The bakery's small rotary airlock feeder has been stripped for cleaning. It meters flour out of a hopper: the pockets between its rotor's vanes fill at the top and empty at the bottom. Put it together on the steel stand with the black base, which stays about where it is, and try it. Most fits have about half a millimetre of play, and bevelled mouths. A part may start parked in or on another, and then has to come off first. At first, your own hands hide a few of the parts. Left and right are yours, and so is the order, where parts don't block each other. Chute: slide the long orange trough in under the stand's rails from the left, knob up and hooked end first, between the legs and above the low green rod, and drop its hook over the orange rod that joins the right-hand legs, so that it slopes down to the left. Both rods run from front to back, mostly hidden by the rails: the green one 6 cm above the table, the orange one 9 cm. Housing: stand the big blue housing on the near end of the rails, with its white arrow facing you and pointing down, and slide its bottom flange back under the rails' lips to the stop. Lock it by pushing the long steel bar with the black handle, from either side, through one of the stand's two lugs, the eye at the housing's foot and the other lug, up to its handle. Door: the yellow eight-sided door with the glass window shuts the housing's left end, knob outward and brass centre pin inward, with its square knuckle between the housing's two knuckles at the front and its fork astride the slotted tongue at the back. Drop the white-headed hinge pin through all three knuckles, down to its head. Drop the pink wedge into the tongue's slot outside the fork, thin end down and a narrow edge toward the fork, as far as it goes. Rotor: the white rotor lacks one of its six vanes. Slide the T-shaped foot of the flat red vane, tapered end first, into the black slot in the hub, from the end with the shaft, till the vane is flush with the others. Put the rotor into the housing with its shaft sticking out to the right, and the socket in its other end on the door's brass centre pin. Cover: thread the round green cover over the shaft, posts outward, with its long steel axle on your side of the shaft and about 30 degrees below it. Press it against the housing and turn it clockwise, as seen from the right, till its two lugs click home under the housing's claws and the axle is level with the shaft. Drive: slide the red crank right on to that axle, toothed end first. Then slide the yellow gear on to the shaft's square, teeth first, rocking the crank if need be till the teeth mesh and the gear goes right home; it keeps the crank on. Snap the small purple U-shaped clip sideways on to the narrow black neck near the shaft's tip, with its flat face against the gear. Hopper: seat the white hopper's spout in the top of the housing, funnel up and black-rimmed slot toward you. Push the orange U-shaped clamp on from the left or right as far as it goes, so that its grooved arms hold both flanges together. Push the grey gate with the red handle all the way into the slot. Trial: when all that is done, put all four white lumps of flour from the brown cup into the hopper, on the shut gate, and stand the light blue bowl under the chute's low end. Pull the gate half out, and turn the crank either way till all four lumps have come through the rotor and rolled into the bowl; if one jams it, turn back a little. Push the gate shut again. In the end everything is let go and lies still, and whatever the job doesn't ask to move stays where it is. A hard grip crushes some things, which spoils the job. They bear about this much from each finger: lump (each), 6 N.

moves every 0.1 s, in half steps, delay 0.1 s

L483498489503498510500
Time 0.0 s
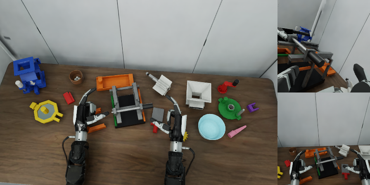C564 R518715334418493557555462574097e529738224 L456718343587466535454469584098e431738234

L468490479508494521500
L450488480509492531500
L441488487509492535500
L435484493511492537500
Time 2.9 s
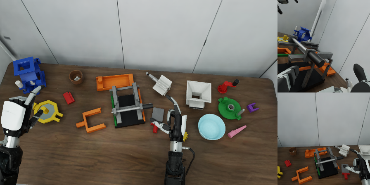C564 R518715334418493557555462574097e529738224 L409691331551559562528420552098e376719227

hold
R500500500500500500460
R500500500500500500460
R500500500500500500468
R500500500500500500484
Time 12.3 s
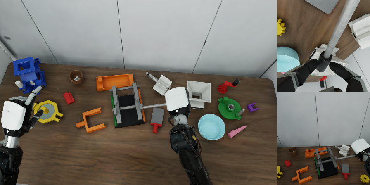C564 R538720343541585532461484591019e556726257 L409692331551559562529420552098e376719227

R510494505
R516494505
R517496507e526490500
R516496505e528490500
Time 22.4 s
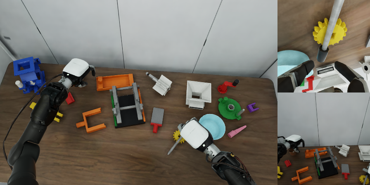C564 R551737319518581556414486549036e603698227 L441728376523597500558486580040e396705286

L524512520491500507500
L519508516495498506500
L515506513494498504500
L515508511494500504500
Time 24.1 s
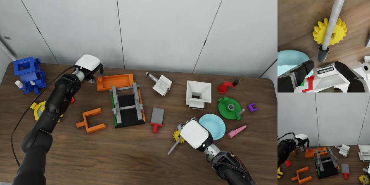C564 R551737319518581556414486549036e603698227 L449735382515598492558498581040e407700294

L501538494
L500530496
L502524496
L502522496
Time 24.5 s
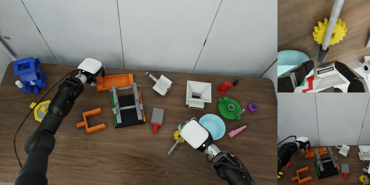C564 R551737319518581556414486549036e603698227 L449740382515598492557498582040e408702294

L500516496500500500463
L498510496500498500463
L498506498500498500487
L498508496498500500487
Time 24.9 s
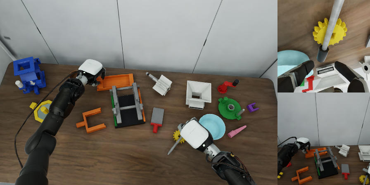C564 R551737319518581556414486549037e603698227 L450742382515598492558498582019e409703293

L498508496498500500487
L498486498
L498466498
L498450500
L498440504
L499450508
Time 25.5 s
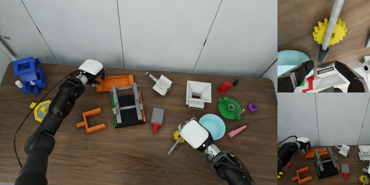C564 R551737319518581556414486549037e603698227 L450739380513598489558501581019e408702293

L503468510
L501486506
L500490504
L500490504
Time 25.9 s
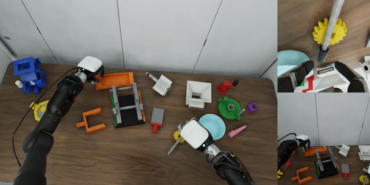C564 R551737319518581556414486549037e603698227 L450735380514599490558500581019e407701294

L500490504
L498492504
L498494502
hold
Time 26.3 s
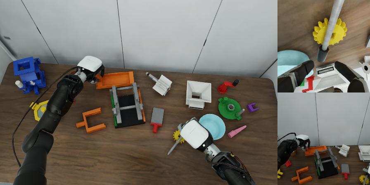C564 R551737319518581556414486549037e603698227 L450734381515598491558499581019e407701294

hold
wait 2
L469476495504496496490
L439452489505494492490
L411442490509492489490
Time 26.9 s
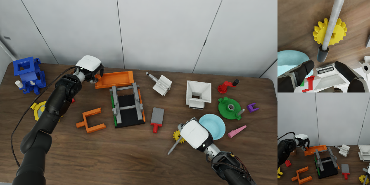C564 R551737319518581556414486549037e603698227 L448731380517598492558497582019e404700293

L399444489509490489490
L410460478505492492490
L423474468501494494490
L435480467502494496490
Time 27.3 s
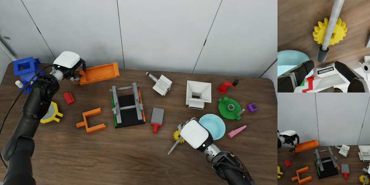C564 R551737319518581556414486549037e603698227 L431719378525597498552488585019e391699288

L440494459502494498490
L441502449500494496490
L443510447498494496490
L451522440496494498490
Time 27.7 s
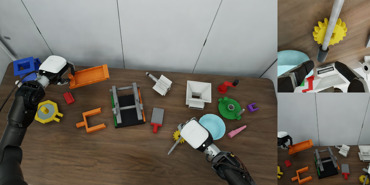C564 R551737319518581556414486549037e603698227 L421716370529596500549485586019e382700279

L458530433496496500490
L466534433494496501490
L484538431494498501490e485534439
L500536430496502500490e495538442
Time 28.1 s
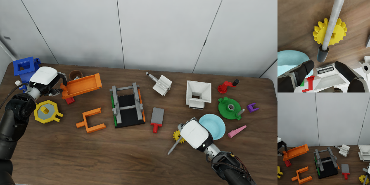C564 R551737319518581556414486549037e603698227 L414719358529596499546487588019e375704269

L509532435498504500490
L506526455
L511518467498504502490
L518512472
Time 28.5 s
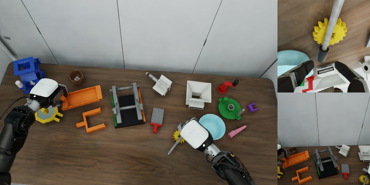C564 R551737319518581556414486549037e603698227 L415724348529596496548488587019e374709260

L522508474500504500490e519526488
L520510478498506500490e521528490
L516510481
L513506485
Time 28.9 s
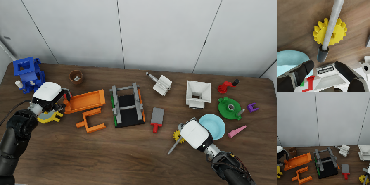C564 R551737319518581556414486549037e603698227 L419724344529595495551489585019e376712259

L509506487500502500490
L509508487500504500490
L509508487e515518491
L509506487e517520492
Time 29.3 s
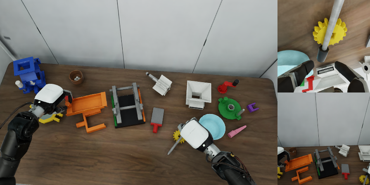C564 R551737319518581556414486549037e603698227 L421724342529596495552488584019e377713258

L509506491
L504506496
L498506498
L498504498
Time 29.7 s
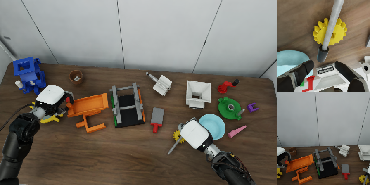C564 R551737319518581556414486549037e603698227 L422725341530595495553488584019e379715257

L498506498
L500504498
hold
hold
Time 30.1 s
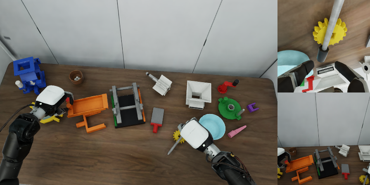C564 R551737319518581556414486549037e604698227 L422725341529595495553488584019e379715257

hold
L500504498498502500490
L502508496
L512508499
L522506502
L530502503
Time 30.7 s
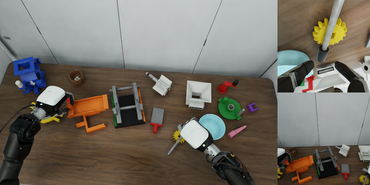C564 R551737319518581556414486549037e604698227 L423726340529596494553489584019e380716257

L535498505
L535494509
L535494509
L545496510
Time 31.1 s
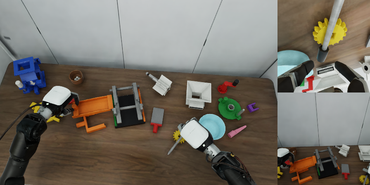C564 R551737319518581556414486549037e604698227 L428727341529596493553490584019e383717259

L557496511e551520528
L567496510500502496490e559522529
L571494510499504494490
L567492512
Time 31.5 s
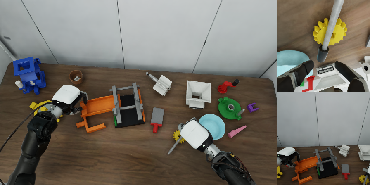C564 R551737319518581556414486549037e604698227 L438728343529596493554490584019e392721263

L565494513
L563496513502500496490e564516521
L557496509e564518517
L547498506
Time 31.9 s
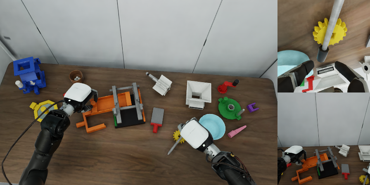C564 R551737319518581556414486549037e604698227 L449727345529595494553489584019e400723268

L527498506501502492490
L512500503501502488490
L502502502501500486490
L500506500501498486490e520518478
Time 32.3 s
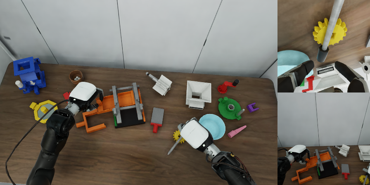C564 R551737319518581556414486549037e604698227 L453727346535594495553485583019e406725268

L506506501501500492490e527516486
L514502503
L518498502
L520496502
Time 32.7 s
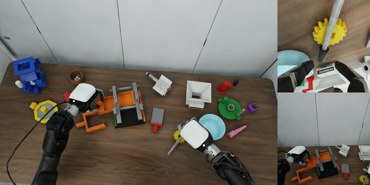C564 R551737319518581556414486549037e604698227 L454728346539592495552483583019e409727265

L520496504
L522496504
L522498504e529502508
L524498502e531502507
